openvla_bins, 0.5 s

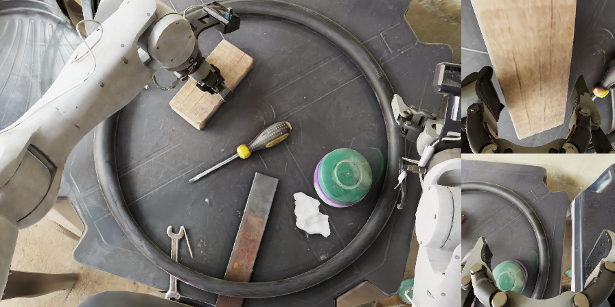R 312 -77 857, 12 -66 74, 99 15 -3, 121. L -36 -135 1097, 34 24 91, 72 56 -41, 89. Camera 1073, 0 -21 -98

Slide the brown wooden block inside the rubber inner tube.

128 128 128 128 128 128 255 147 135 126 129 122 103 191
